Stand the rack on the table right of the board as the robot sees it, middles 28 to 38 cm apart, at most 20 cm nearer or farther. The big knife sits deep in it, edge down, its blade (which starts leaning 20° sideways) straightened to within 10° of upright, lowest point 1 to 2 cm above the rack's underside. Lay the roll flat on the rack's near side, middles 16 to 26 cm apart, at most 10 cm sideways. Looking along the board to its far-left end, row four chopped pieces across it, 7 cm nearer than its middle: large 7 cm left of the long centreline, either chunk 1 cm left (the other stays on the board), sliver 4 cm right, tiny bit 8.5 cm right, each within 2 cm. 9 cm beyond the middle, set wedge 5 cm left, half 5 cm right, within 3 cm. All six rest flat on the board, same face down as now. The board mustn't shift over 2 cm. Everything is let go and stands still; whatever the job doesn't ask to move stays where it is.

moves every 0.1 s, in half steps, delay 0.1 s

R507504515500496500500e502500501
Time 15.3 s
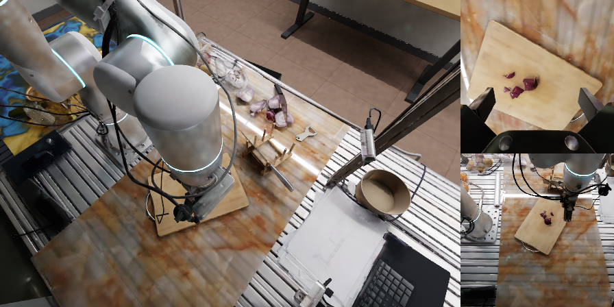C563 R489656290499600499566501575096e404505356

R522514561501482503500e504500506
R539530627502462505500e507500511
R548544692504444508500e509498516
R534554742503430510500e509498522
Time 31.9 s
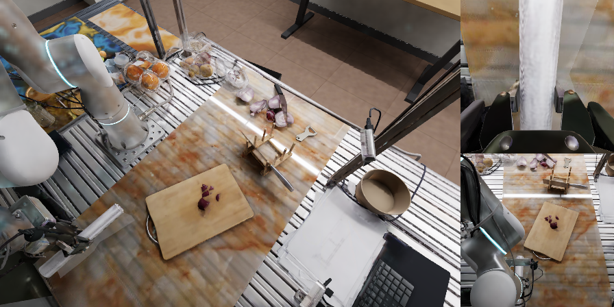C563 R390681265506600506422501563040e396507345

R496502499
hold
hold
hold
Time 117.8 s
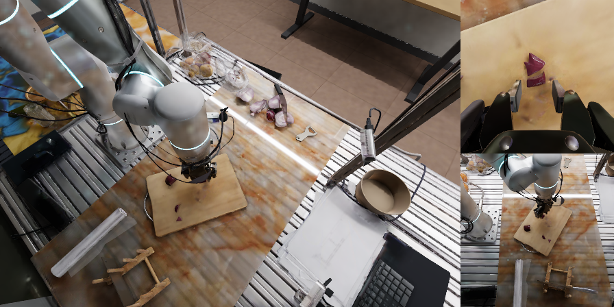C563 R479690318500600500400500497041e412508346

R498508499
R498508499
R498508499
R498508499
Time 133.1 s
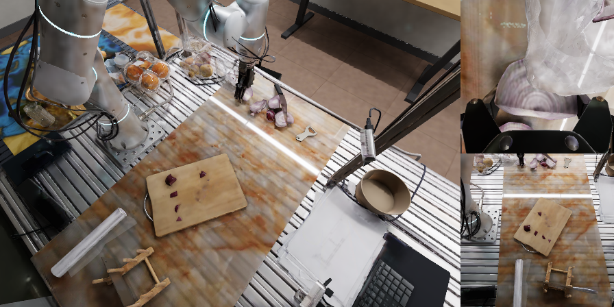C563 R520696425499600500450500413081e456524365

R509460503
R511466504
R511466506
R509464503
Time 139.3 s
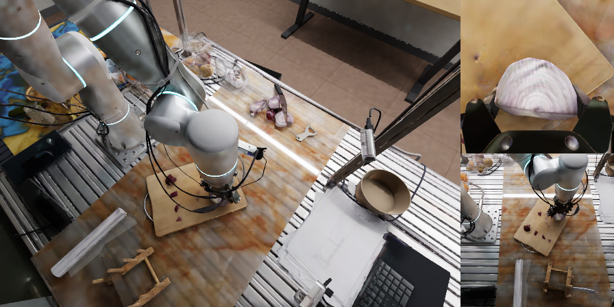C563 R496692302501600500410501544081e427514340

R496508501
R497508501
R498508499
R496508499
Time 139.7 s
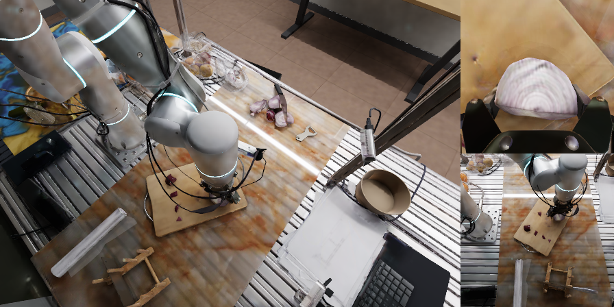C563 R496694302501600500410501544081e428515340

R496506499
R498504499
hold
hold
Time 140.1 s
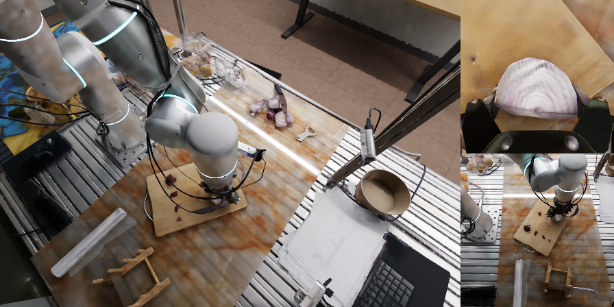C563 R496694302501600500410501544081e429515339

hold
R498502499502502501516
R498500499502502501516
R501498498500500500516
R504496499500500500509
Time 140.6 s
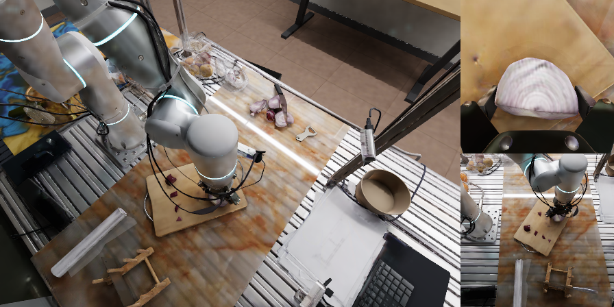C563 R495695302500600500411500545092e429515339

R503486499
R504474499
R508464496
R508462496
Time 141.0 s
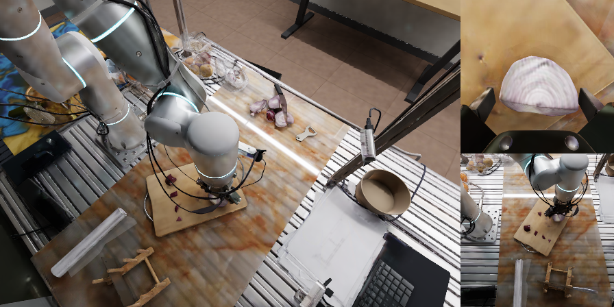C563 R494692303499600501411499545096e427514340

R508462496
R507470498
R508482496
R503492497
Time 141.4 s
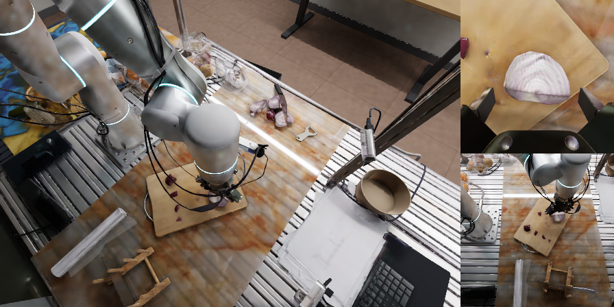C563 R495687303500600500411500545096e423512343

R501496498
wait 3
R509498505e501500503
R527500525500504500500e512502509
R552500555500508500500e528504517
R576502585500508500500e541506528
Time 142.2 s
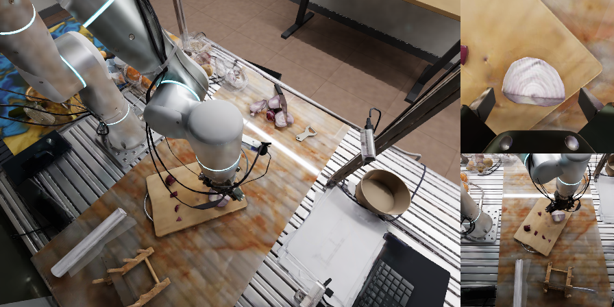C563 R498686306500600500412500548096e424512344

R591504612500510500500e552508538
R599504638500512500500e557510548
R601502662500514500500e559510560
R596502682498514499500e557512572
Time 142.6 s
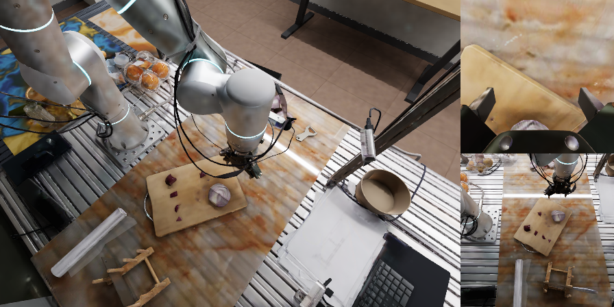C563 R515686329500600501418500558096e433513352

R586502697498512499500e553512583
R568504705500512500500e545514588
R550502703500512500500e536514589
R535500691498512499500e524512587
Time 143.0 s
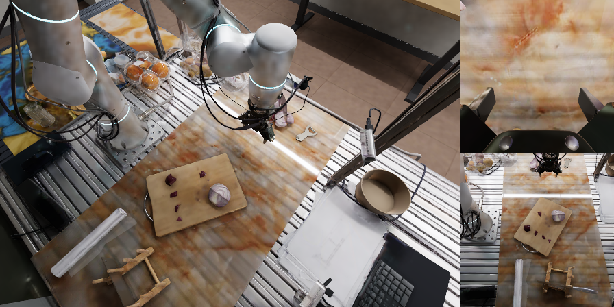C563 R530686368500600500427500568096e442515367

R521500676498510499500e516512580
R508502648500506500500e509510569
R502502611500504500500e504508553
R500502564e503506533
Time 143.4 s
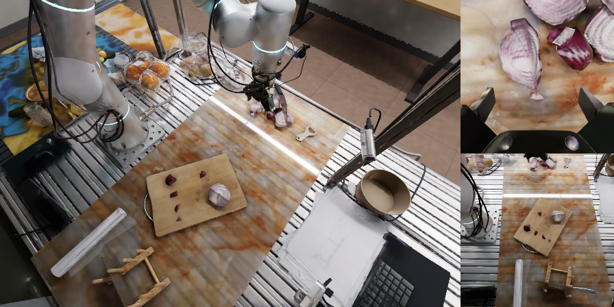C563 R533686401500600500432500574096e445517381

R502502524e502504513
hold
R499504496
R499504496
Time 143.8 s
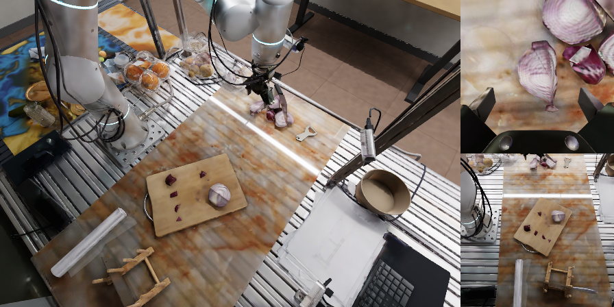C563 R534686407500600500432500574096e445518385

R499504496
R499504496
R499504496
R499502496
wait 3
R500510500500502500481
R500516500500502500481
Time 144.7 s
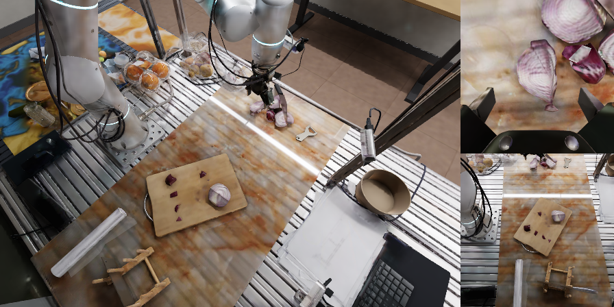C563 R534686406500600500433500574096e445518385

R498520499500500500482
R498518499
R496518499
R494518498
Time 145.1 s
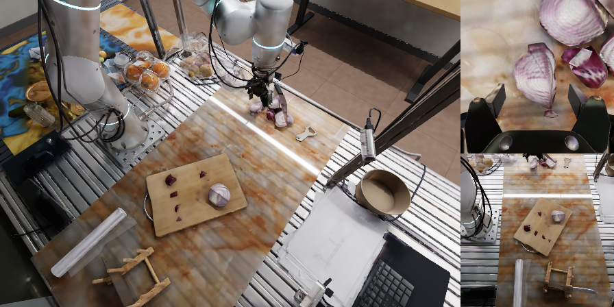C563 R534689406501600500433500574077e447519386

R494516500
R496514501
R496514501
R496512501
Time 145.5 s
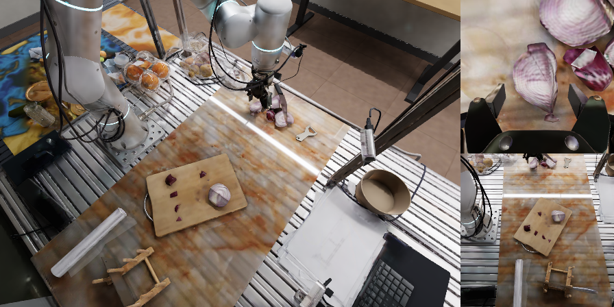C563 R534692406501600500433500574077e449520386

R496512501
R496510501
R496510501
R496510501
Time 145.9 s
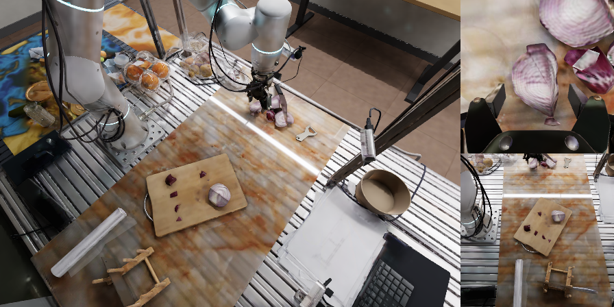C563 R534693406501600500433500574077e450521387

R496510501
R496510501
R496508501
R497508501
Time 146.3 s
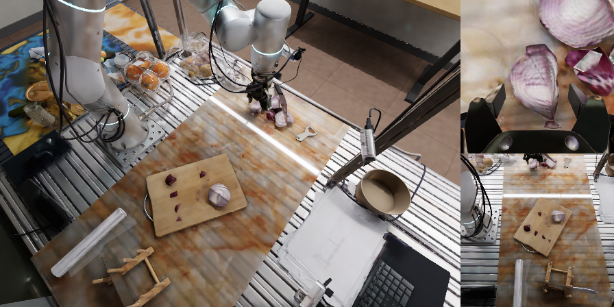C563 R534694406501600500433500574077e450521387

R497508501
R497510501
R497508501
R497508501
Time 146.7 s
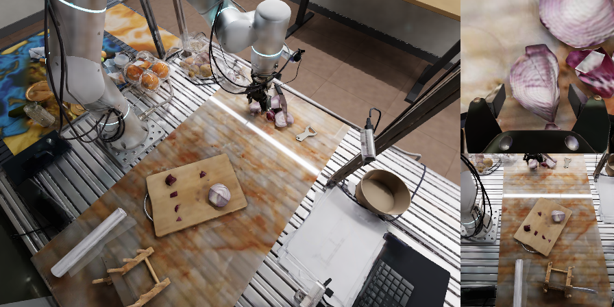C563 R534696406501600500433500574077e451522388

R497504501
R497504501
hold
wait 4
R497500501500500500460
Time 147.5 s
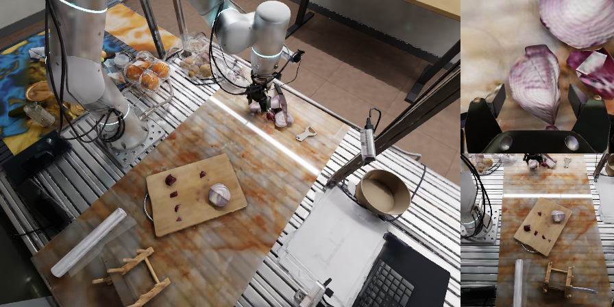C563 R534696406501600500433500574077e452522388

R497500501500500500460
R498500499500500500460
R500500500500500500477
R500500500500500500477
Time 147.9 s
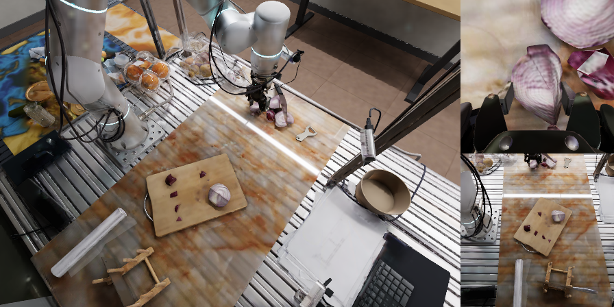C563 R534697406501600500433500574059e451522388

R500500500500500500477
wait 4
R500494500
R500490500
R500478500
R502468501
R504464501
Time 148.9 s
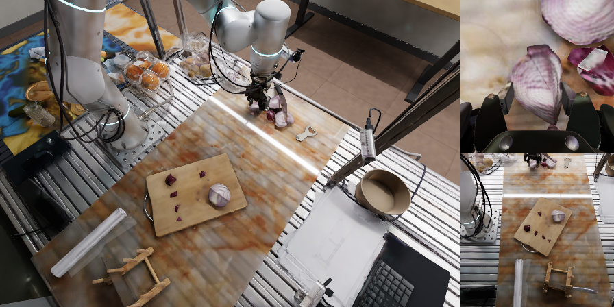C563 R533695406500600500433500574059e450521387

R504464501
R504468501
R506468502
R506466502
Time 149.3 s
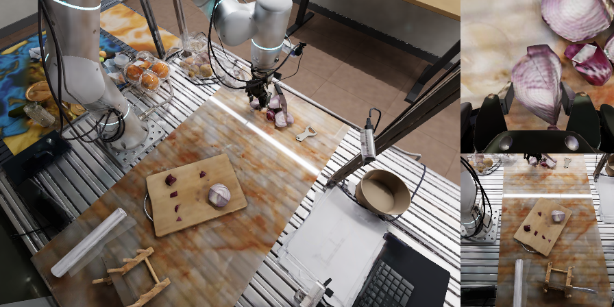C563 R533689406500600500433500574059e447519386

R508462503
R508460503
R507466505
R507480505
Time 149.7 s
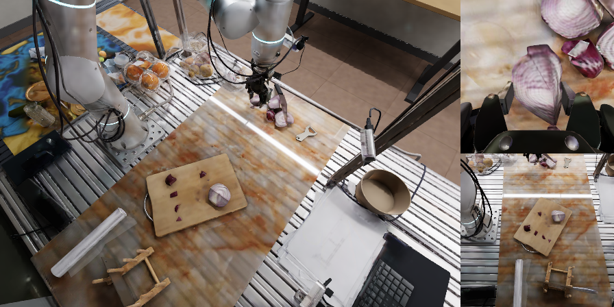C563 R533684406500600500433500574059e443517384

R506490502
R504494501
R504494501
R504494501
R504494501
R504494501
R504496501
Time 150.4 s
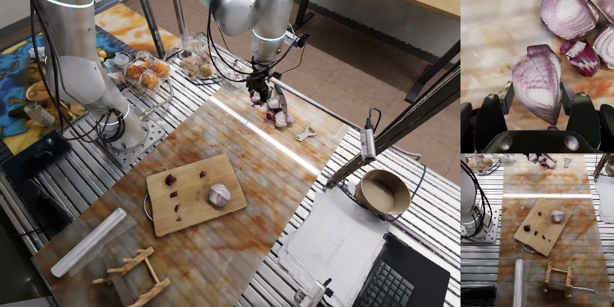C563 R533682406500600500433500574059e442516383

hold
hold
hold
hold
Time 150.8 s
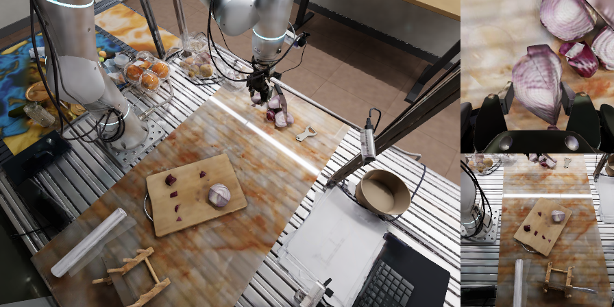C563 R534682406501600500433500574057e442516383

R500500500500500500480
R500500500500500500488
R500500500500500500495
hold
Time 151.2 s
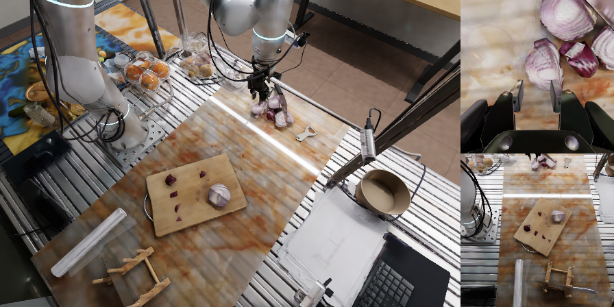C563 R534682406501600500433500574036e442516383

hold
R499500497e500500500
R497502486500496500500e499498496
R494502468500492500500e497498490
R491504450499488502500e495496483
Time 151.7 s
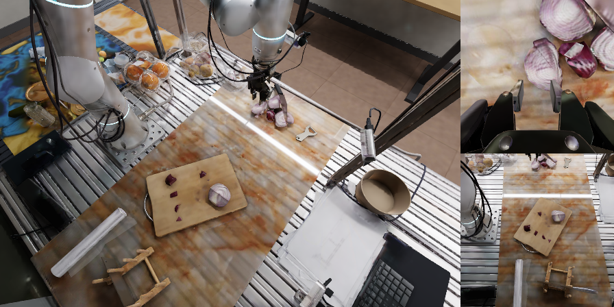C563 R534681405501600500431500572036e442516383

R485506437499484502500e493494478
R480506425500482500500e490492475
R475508416498478499500e485490471
R468508407497476501500e484490469
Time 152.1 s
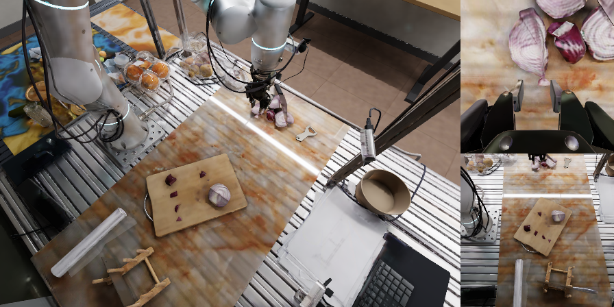C563 R532682393501600500421501562036e440514378

R460510400499474502500e482490468
R456510399499472502500e478488467
R449510394499472502500e476488466
R443510394499470502500e474488467
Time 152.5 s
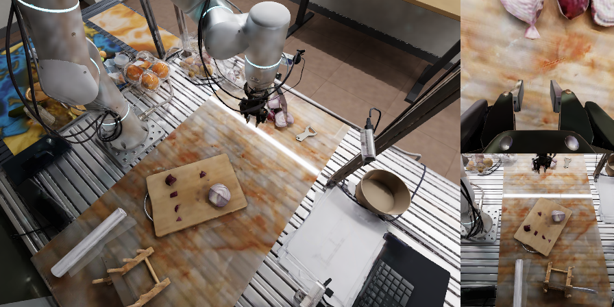C563 R526682374501600500410501543036e437512372

R437510398499470502500e471488468
R432510401499470502500e470490470
R428510406499470502500e468490471
R426510411501472503500e469490474
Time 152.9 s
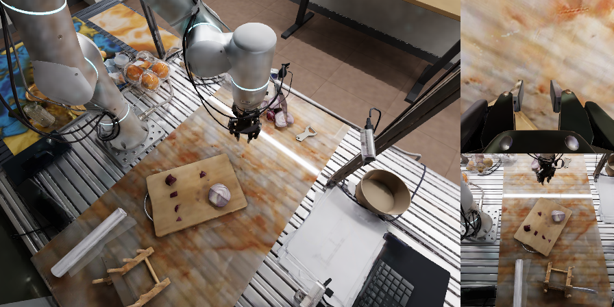C563 R516683355501600500402501519036e431510366

R426512418501472503500e470492476
R429510425500474500500e471492479
R430510434500476500500e470492483
R431510445499478502500e473494486
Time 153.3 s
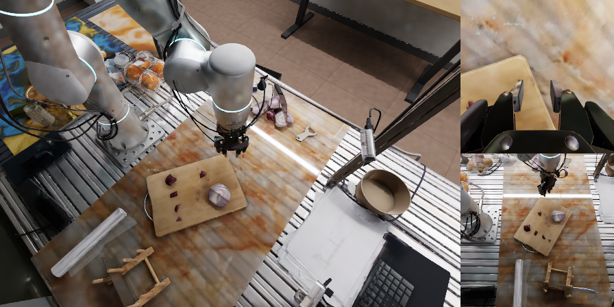C563 R504685339502600500400502496036e426509362

R436508453499480502500e477494487
R446506461499482502500e478496490
R455506471501488503500e484496492
R466506481502492501500e489498496
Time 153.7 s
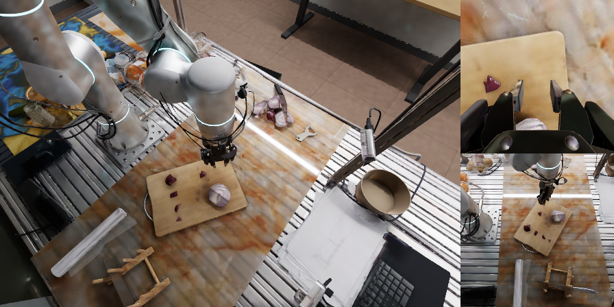C563 R494686330501600500402501481035e421508359

R479504488500496500500e492498497
R487502495e496500499
R492502499
R496502501
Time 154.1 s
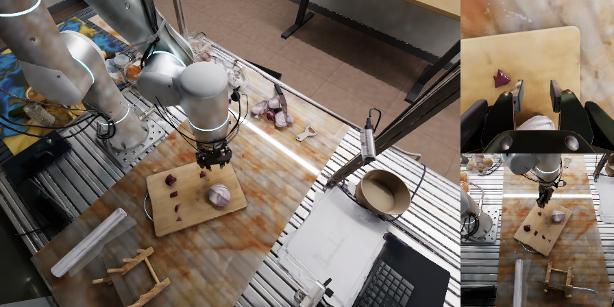C563 R491686328501600500402501478035e420507359

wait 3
R501502503e502500501
R511500510500504500500e508502503
R528500523500510500500e515504505
R545498535500514500500e523506506
R558498545500516500500e530508511
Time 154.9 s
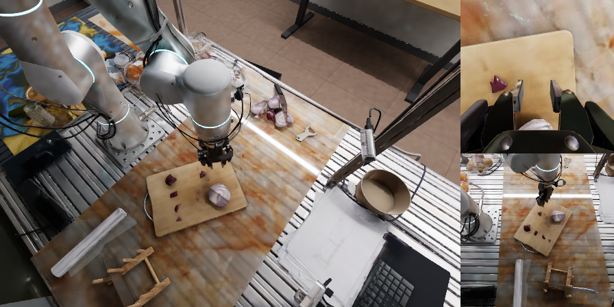C563 R493686331500600500401501484035e421508360

R571496558500518500500e535508515
R579496569500522500500e540510519
R584496579501524498500e541512521
R586496593501526498500e544514526
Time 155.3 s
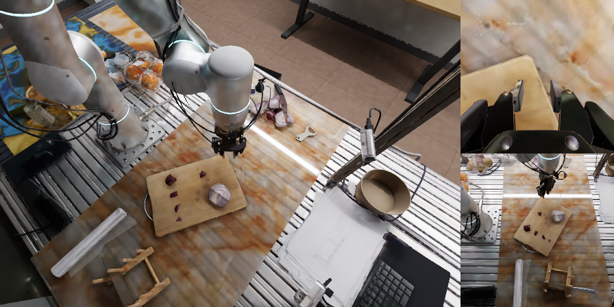C563 R505686342500600500400500501035e428509363

R582498602501528498500e543514533
R581496610501526498500e542516537
R575498615500526500500e541516538
R570498617500528500500e539518540
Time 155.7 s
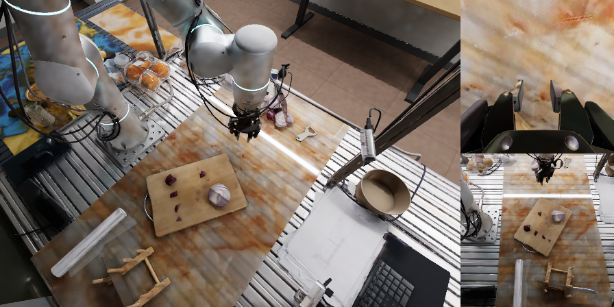C563 R519686362500600500403500524035e435512369

R565498621501526498500e536518543
R556496620501524498500e529516543
R544498614500522500500e527516544
R537498605500520500500e524516540
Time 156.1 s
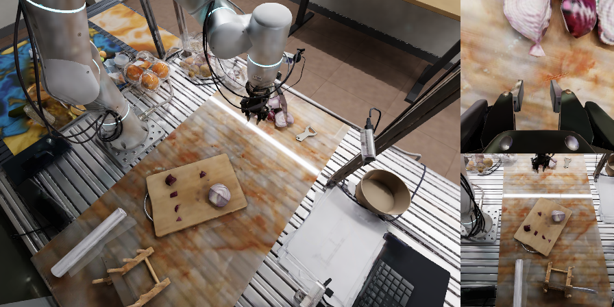C563 R529685384500600500410500544035e441515376

R531500592501516498500e519514535
R524500575501512498500e515512529
R516500557500510500500e511510523
R510500538e507506515
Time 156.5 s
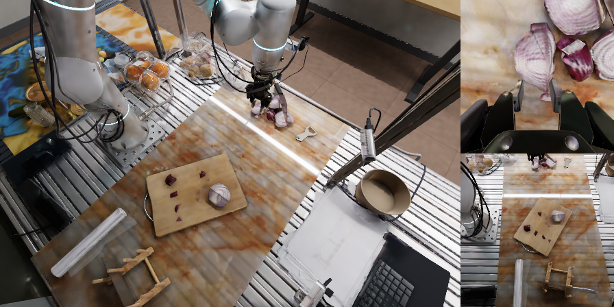C563 R534685400500600500416500555035e445517382

R507500517e504504506
R502500505
hold
hold
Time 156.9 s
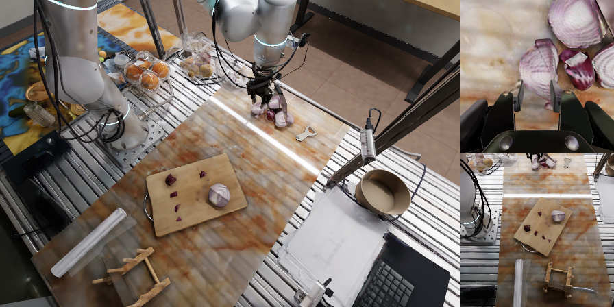C563 R535685404501600500417500556035e445518384

hold
R500500500500500500534
R500502500500500500534
R500502500500500500532
R500502500500500500518
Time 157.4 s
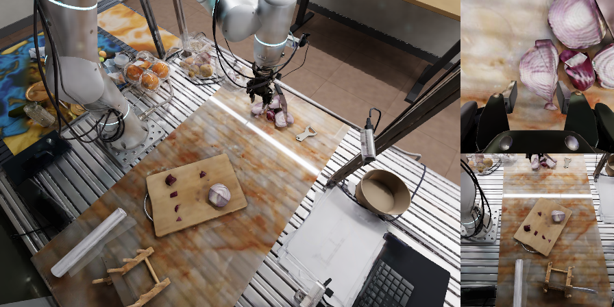C563 R535685404500600500417500556058e445518384

hold
hold
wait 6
R500508500
R500518500
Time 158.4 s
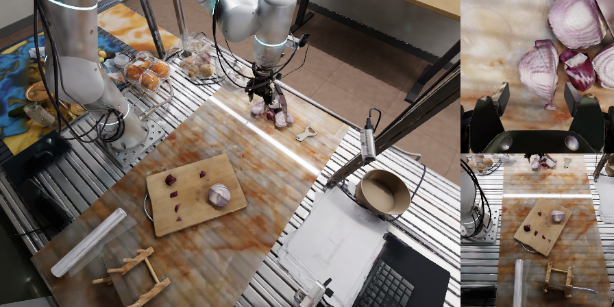C563 R535686404501600500417501556069e446518384

R499522497
R497522497
R497520497
R496518499
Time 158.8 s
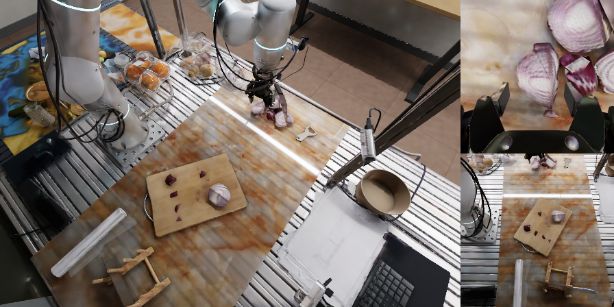C563 R536689404501600500417501556069e448519385

R496516499
R497514497
R497512497
R496512499
